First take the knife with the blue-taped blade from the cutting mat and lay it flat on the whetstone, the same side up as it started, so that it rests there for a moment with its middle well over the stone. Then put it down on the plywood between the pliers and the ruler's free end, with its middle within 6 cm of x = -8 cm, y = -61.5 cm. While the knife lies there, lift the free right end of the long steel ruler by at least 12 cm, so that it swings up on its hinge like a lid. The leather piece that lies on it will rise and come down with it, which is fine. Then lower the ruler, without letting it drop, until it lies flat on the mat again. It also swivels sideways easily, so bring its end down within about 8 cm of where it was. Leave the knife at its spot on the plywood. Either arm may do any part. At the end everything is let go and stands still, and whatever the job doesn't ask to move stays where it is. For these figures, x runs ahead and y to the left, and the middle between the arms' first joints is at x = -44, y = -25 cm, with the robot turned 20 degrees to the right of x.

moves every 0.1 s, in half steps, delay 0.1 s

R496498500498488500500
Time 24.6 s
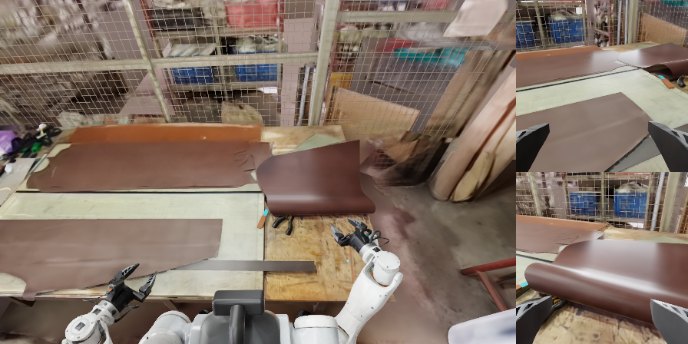C546 R584739400464526589593502537080e561760294 L388736354539527588591502459080e410740237

R492494501494478497500
R492488503491462493500e596448503
R486484505489450489500e618424509
R490488503486448483500
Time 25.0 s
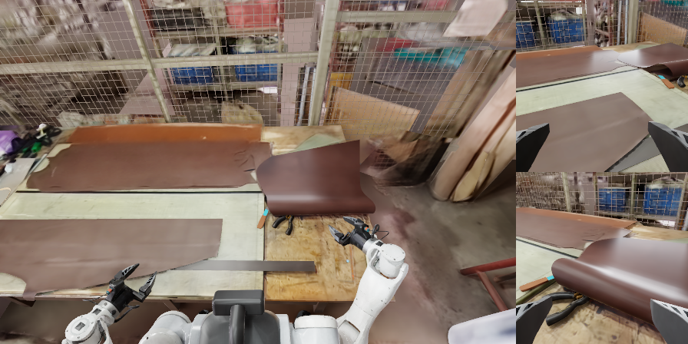C546 R580738400445530578582504557080e572754296 L388736354539527588591502459080e410740237

R481482506488446481500
R461482514488448477500
R450488518485454470500e576372543
R423500525485484468500
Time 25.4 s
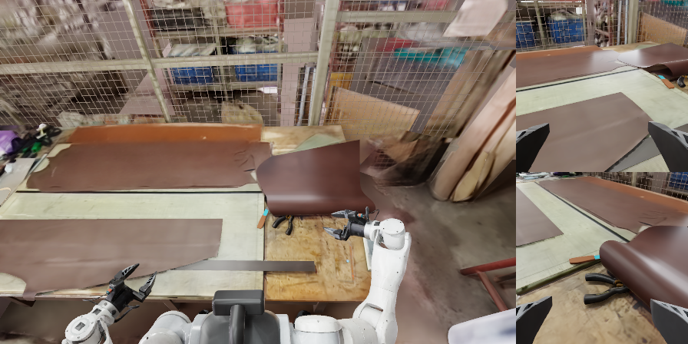C546 R569739402424546546553503585080e590736302 L388736354539527588591502459080e410740237

R408508536489516467500
R385528528490534475500
R388540522490548483500e468552495
R394548514487552489500e529456487
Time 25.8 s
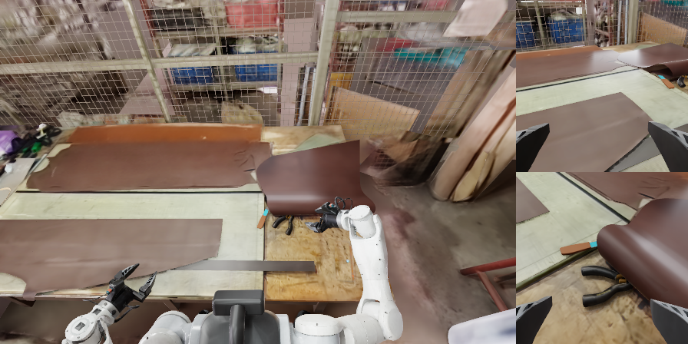C546 R552742409443564552567500574080e593730305 L388736354539527588591502459080e410740237

R429530504492526495500
R447536511487544489500e549400516
R428544518481560486500e511432559
R404554519477574486500e460484603
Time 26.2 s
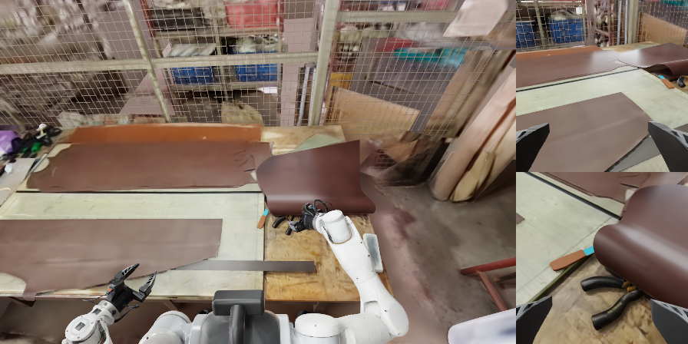C546 R537746413455566560580501560080e594727306 L388736354539527588591502459080e410740237

R384566518469586483500e413514639
R360582513461596482500e368526671
R337596505453604484500e326526693
R320606496443610483500e300484715
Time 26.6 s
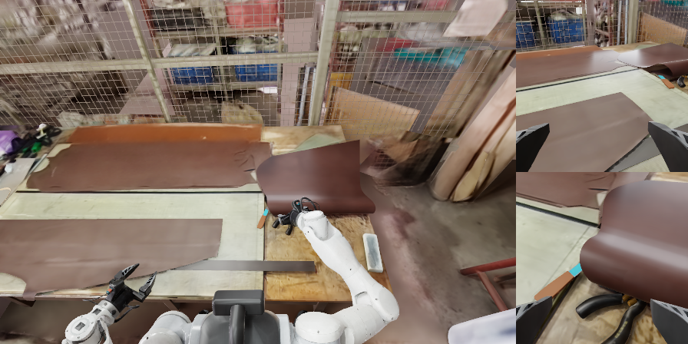C546 R528749421471566569594505535080e588727317 L388736354539527588591502459080e410740237

R311608481437612482500e293420724
R314598469436608480500e280374715
R351564464446586477500e300366671
R397510483470560477500e335386609
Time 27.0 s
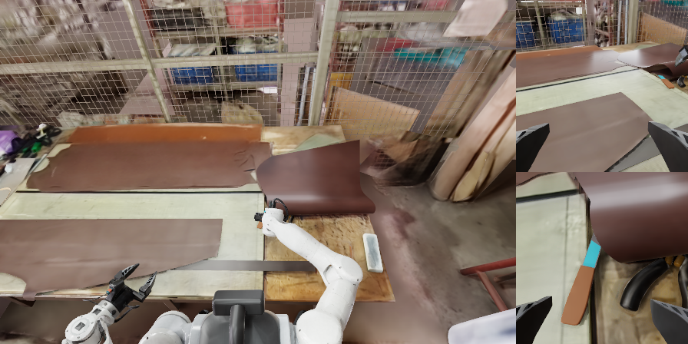C546 R505768422503584554598509480080e567723340 L388736354539527588591502459080e410740237

R442462517501520490500
R481480512
hold
hold
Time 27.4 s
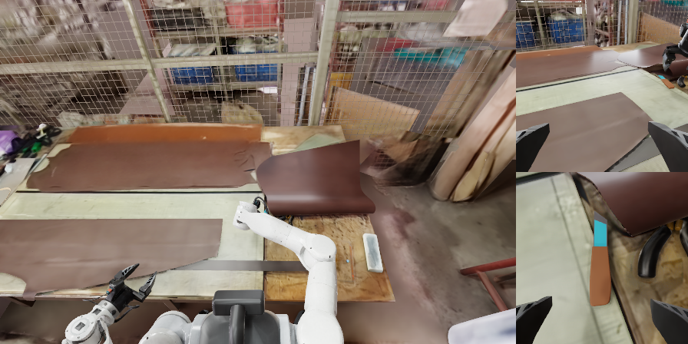C546 R495767422518587546593500463080e549711352 L388736354539527588591502459080e410740237

hold
hold
R505520512500498500485
R510540525500498500485
R517568534498500500473
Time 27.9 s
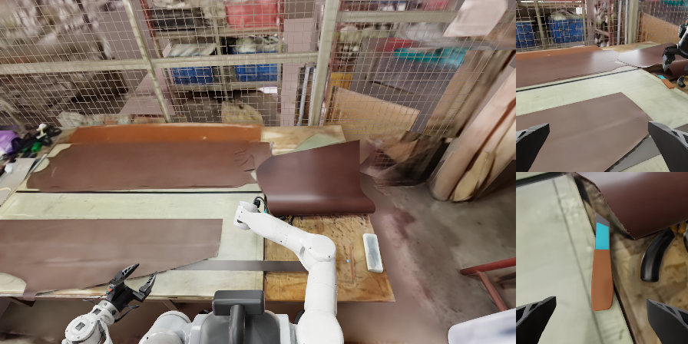C546 R495768425518586547593501464070e548711352 L388736354539527588591502459080e410740237

R516584540498500500480e480512500
R514574527498500500488e480508502
R510552519
R501530510
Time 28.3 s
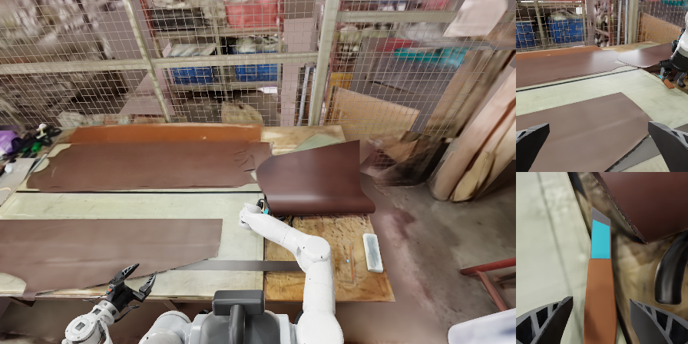C546 R499782432517586547593501464045e546714352 L388736354539527588591502459080e410740237

R500522498
R496510498
R500506498
R500504498
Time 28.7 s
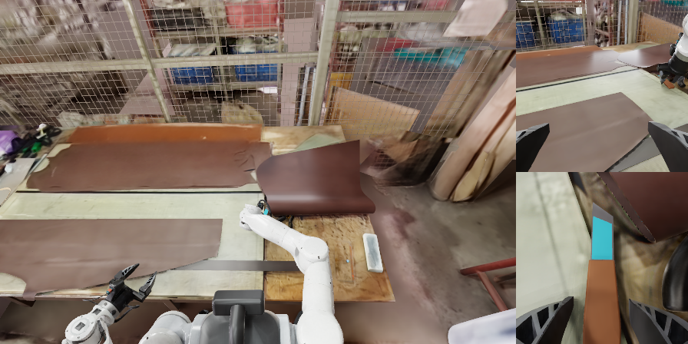C546 R499785433517586547593501464045e544715352 L388736354539527588591502459080e410740237

R500504498
R500504498
R500504498
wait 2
R500502498500500500494
R500504498500500500494
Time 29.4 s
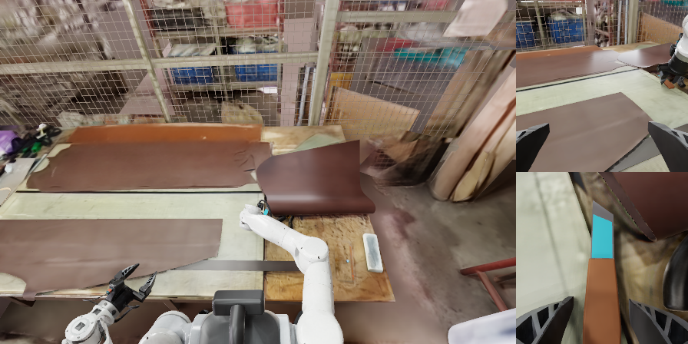C546 R499786432517587547593501464042e544715352 L388736354539527588591502459080e410740237

R500502500500500500477
R500500500500500500479
R500500500500500500489
R500500500500500500492
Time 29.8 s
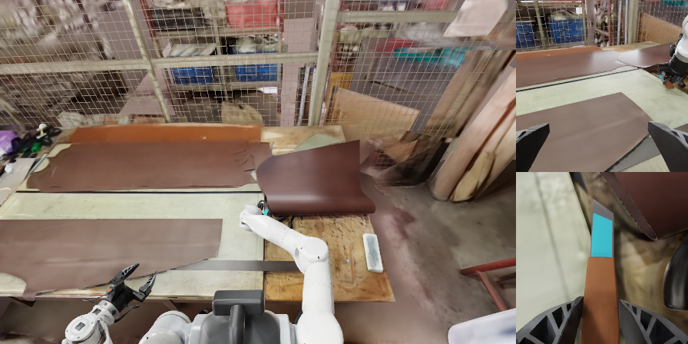C546 R499786432517587547593501464028e544715352 L388736354539527588591502459080e410740237

R500500500500500500492
R500500500500500500492
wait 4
R491484483
R485466468
R475450447
R476442434
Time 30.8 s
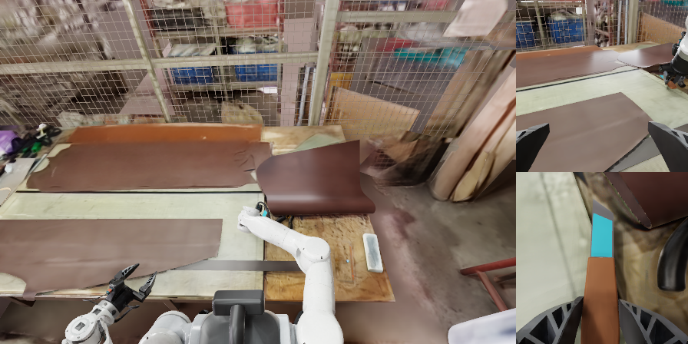C546 R497783427518587546593500464028e547714351 L388736354539527588591502459080e410740237

R505428424
R537414425e579442491
R582420437e604428477
R611426450
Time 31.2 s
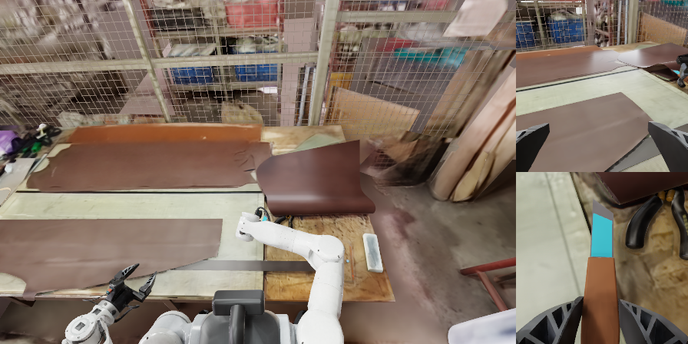C546 R498770410516588545594500465028e559708349 L388736354539527588591502459080e410740237

R634452462
R640476467502500500490
R647488469e613464408
R647492469e602462397
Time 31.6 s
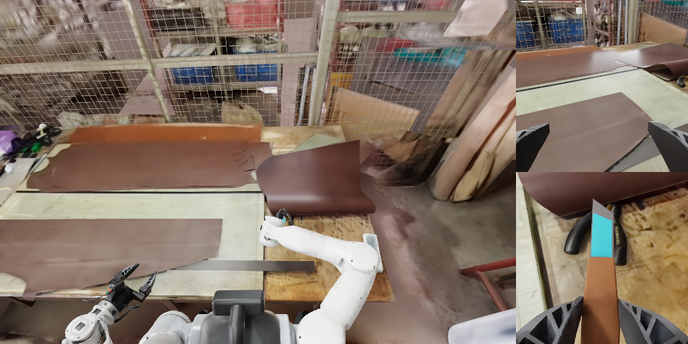C546 R522763401516587547595500467028e581701337 L388736354539527588591502459080e410740237

R649486473
R649488471502502500490
R650492467
R650494467
